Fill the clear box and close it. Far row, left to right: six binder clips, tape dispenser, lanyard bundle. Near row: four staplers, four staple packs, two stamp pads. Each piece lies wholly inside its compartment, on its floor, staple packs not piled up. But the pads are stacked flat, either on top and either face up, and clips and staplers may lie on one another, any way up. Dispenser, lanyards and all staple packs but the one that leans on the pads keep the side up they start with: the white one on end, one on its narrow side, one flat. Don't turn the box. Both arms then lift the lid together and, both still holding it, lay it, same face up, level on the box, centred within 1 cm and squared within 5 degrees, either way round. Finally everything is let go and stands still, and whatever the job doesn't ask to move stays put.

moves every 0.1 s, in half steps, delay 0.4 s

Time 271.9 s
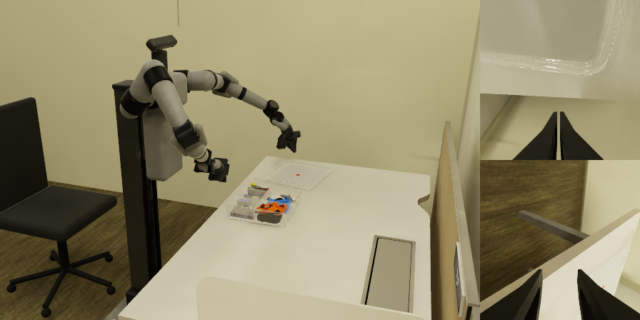C520 R484702744530569565524428565031e455620641 L569701828537592511419526553002e476610813

L501522497
L500518496
L505512496
L504510499
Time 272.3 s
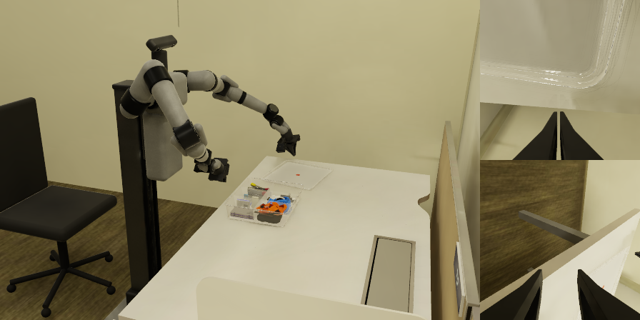C520 R484702744530569566524428565031e455620641 L569707829536592512419525553002e477615811

L504508494
L502504493498500501500
L502502493501498502500
L499500492
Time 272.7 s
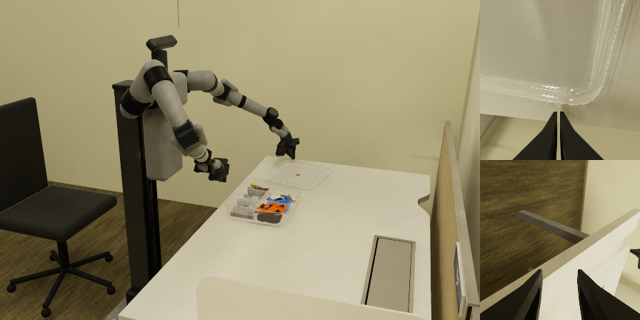C520 R484702744530569565524428565031e455620641 L568710829536593511419525553002e477619810

L497502491503498503500
L490504484503498508500
L483504494505494509500
L478502487501492508500
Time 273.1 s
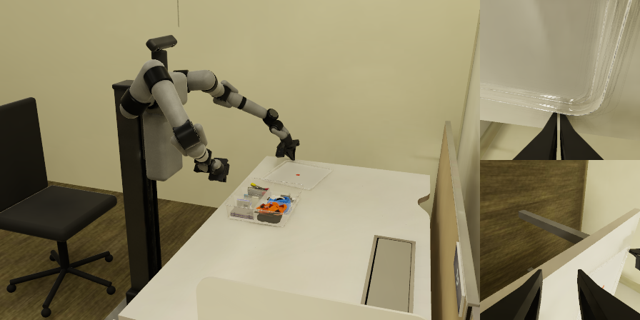C520 R484702744530569565524428565031e455620641 L568711828536593511419525552002e477620809

L472502483500490511500
L474504486500492511500
L474504486497492510500
L471506485495490510500
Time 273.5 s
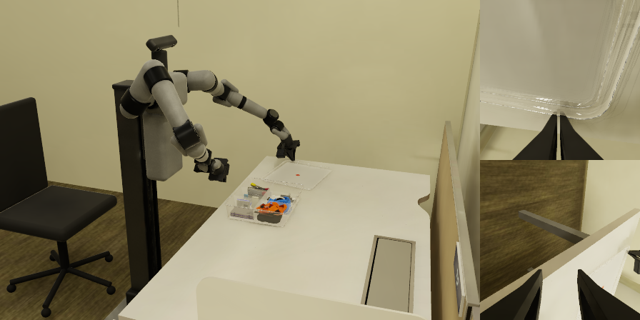C520 R484702744530569565524428565031e455620641 L568711825533594513417523550002e477618810

L467506485493490511500
L468506482493490511500
L468506484495488510500
L470504481495488510500
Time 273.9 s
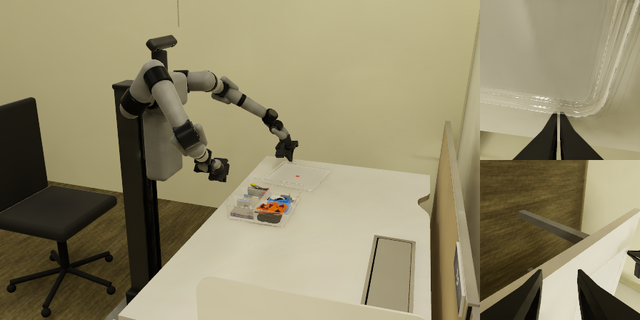C520 R484702744530569565524428565031e455620641 L564711822527595512413519545002e476615812

L472504483495490510500
L471504485495490510500
L472504483495490510500
L469504479494490513500
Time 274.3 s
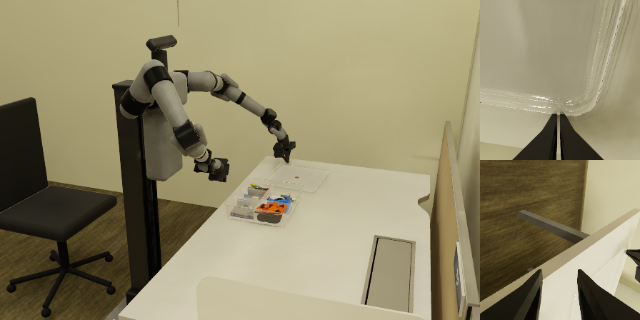C520 R484702744530569565524428565031e455620641 L559712817521597508408517537002e475611813

L472504481495490510500
L474502482497490510500
L477500479495490510500
L475502477496490512500
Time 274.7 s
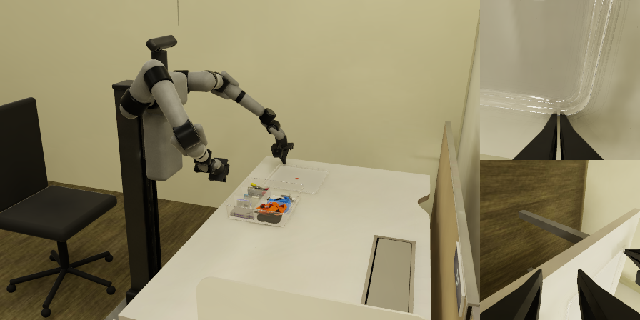C520 R484702744530569565524428565031e455620641 L555712814516599506406513531002e475609814

L475502477495490510500
L473502474495488510500
L481490484499494509500
L491476493
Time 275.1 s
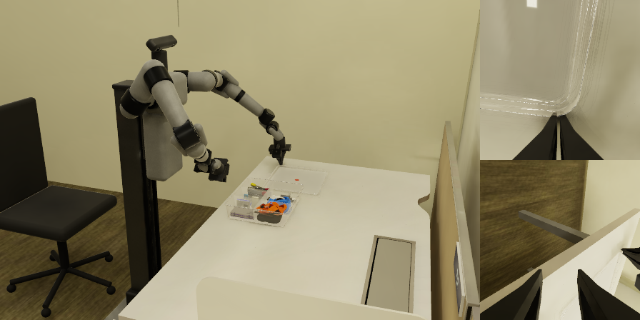C520 R484702744530569565524428565031e455620641 L551712811510599503403509524002e475607814

L498468501
L499474503
L496478495501504502530
L493478492500508504530
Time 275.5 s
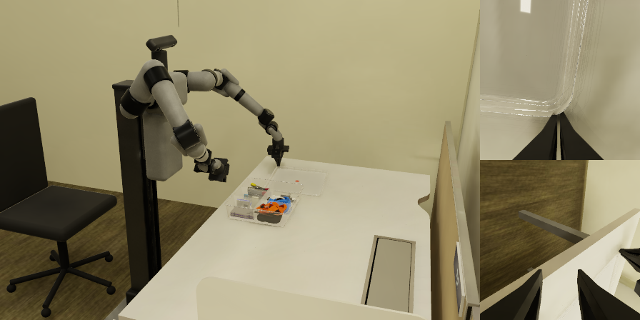C520 R484702744530569565524428565031e455620641 L547712807505600501402505519002e475605814

L496472489500510504518
L500468487501510502500
L499472481501510502500
L495478476500510504500
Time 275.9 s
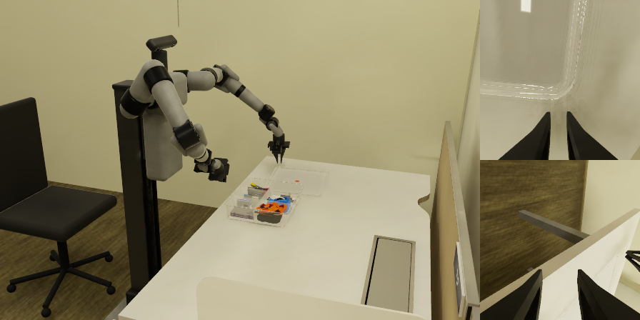C520 R484702744530569565524428565031e455620641 L548707807505600501402505521022e475601814

L495480476500510504500
L497478475499510503500
L498482482501508502500
L498484482501508504500
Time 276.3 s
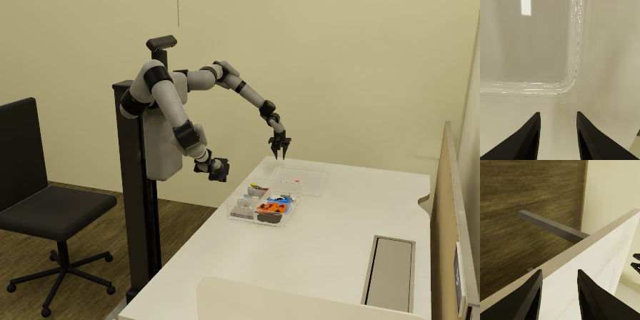C520 R484702744530569565524428565031e455620641 L549701803504600501404504528031e475597814

L497484480501510504500
L499480475501510502500
L499478473501510502500
L499480479501508502500
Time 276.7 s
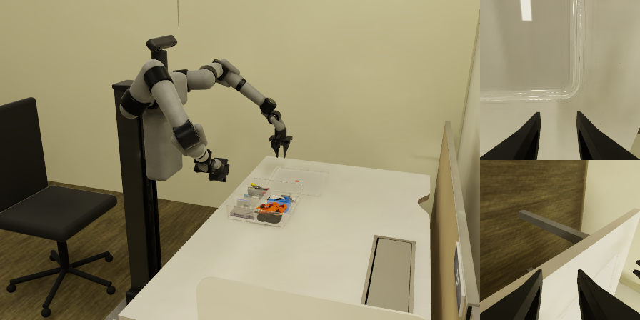C520 R484702744530569565524428565031e455620641 L549698800504600500406504533031e475595814

L501482480501510502500
L501480478501510502500
L503478473501510502500
L502476471501510502500
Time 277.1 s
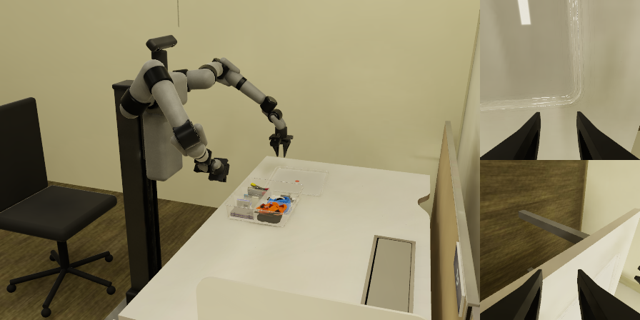C520 R484702744530569565524428565031e455620641 L549695795503600500408503538031e475594814

L502480478501510502500
L502480476501510502500
L500480477501510502500
L500478472501510502500
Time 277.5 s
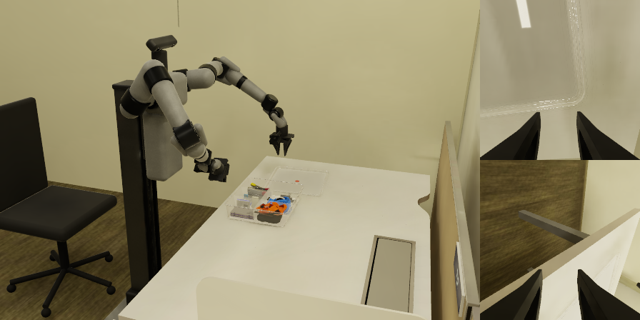C520 R484702744530569565524428565031e455620641 L550691791502600500410502544031e475592814

L502478471501510502500
L501482474500510500500
L501482474498510501500
L499480475499510503500
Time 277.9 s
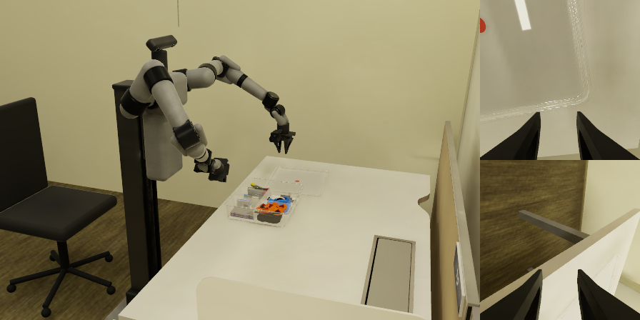C520 R484702744530569565524428565031e455620641 L550688788502600501413501549031e476592814

L503478473501510502500
L502478471501510502500
L501482474501510502500
L502482476500510500500
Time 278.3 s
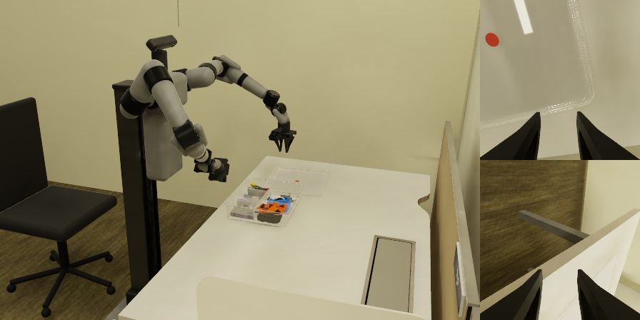C520 R484702744530569565524428565031e455620641 L551684784501600500417501555031e476591814

L501480474500510500500
L500478472501510502500
L501482478501508502500
L499490485
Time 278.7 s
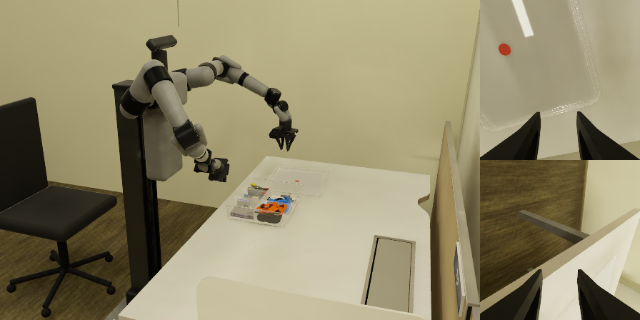C520 R484702744530569565524428565031e455620641 L552681779501600500420501560031e476592814

L496498495
L496498495
L497498497
L495498498
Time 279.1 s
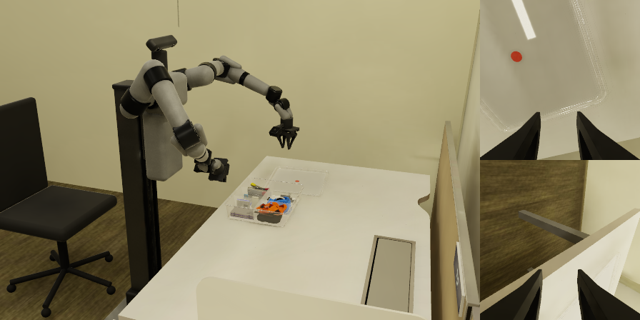C520 R484702744530569565524428565031e455620641 L552678776501600500423501563031e477592813

L497498497
hold
hold
hold
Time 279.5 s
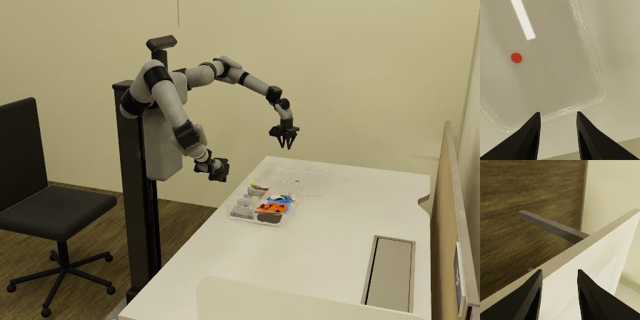C520 R484702744530569565524428565031e455620641 L552678775501600500423500564031e477593813

hold
L511502494499498496475
L522506490500496494475
L529508485499492492487
L529508485499492492505
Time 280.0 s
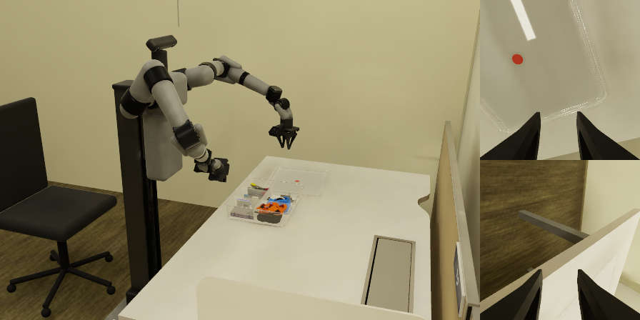C520 R484702744530569565524428565031e455620641 L552678775501600500423500564031e477593813

L518506491500496496505
L519506493500494496505
L526508495500492494505
L530508489499492492500
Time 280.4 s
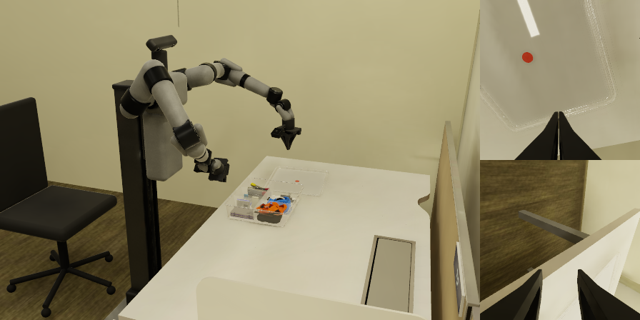C520 R484702744530569565524428565031e455620641 L555678772505600500422504563001e478596813

L528508490499492492500
L524508491500492494500
L527506492499492492500
L528506490499492492500
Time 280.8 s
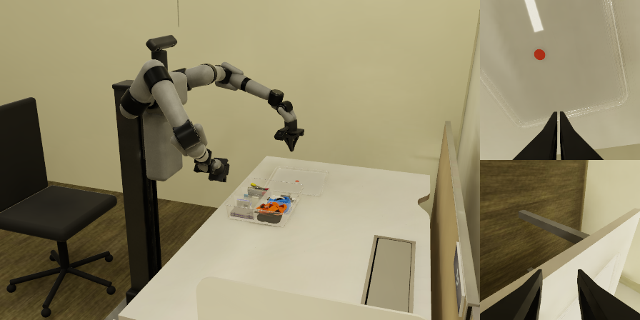C520 R484702744530569565524428565031e455620641 L560680769509600500420507560002e479601812

L532506488497492492500
L531506486497492492500
L526506490499492492500
L526506490499492492500
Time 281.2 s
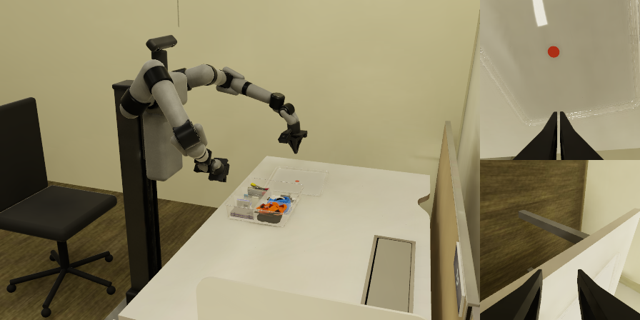C520 R484702744530569565524428565031e455620641 L564681767514599501419511557002e481606810

L529508492499492492500
L530508489497492492500
L529508485497492492500
L526508488497492492500
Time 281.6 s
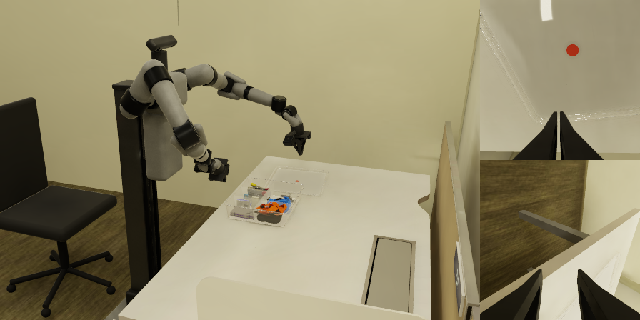C520 R484702744530569565524428565031e455620641 L569682764518598500417515554002e482611808

L526508488497492492500
L526510488499492492500
L527510486499492492500
L528510483497494491500
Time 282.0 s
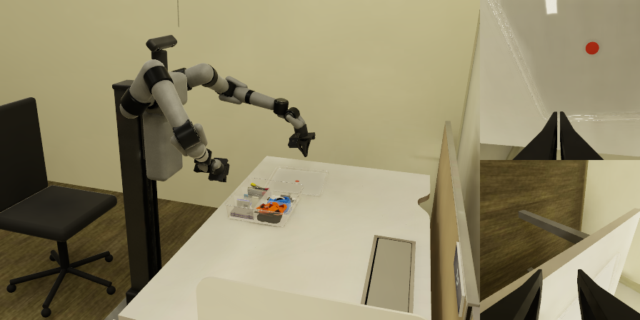C520 R484702744530569565524428565031e455620641 L574683762523597500416520550002e484615805

L526510488497494492500
L524510489497494492500
L527510486497492492500
L529510485497492491500
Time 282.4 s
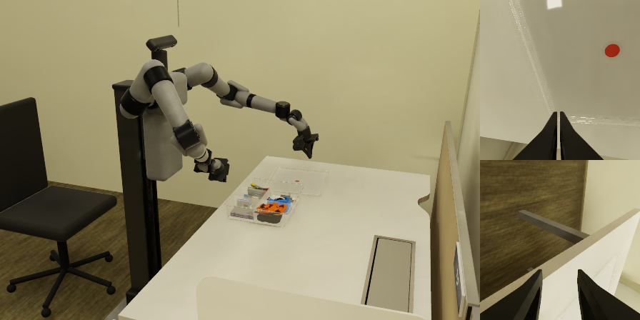C520 R484702744530569565524428565031e455620641 L579684760528596501415525546002e485619802

L529510485497494491500
L523510487497494492500
L523510487497494492500
L525510487497494492500
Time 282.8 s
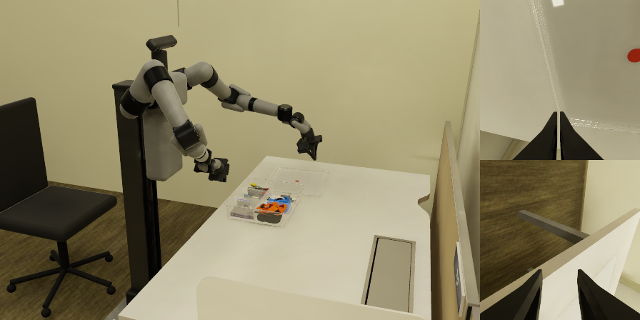C520 R484702744530569565524428565031e455620641 L584686757533594501414530542002e487623798

L527512488497492492500
L527512486497492492500
L520510486497494492500
L517514487497496492500
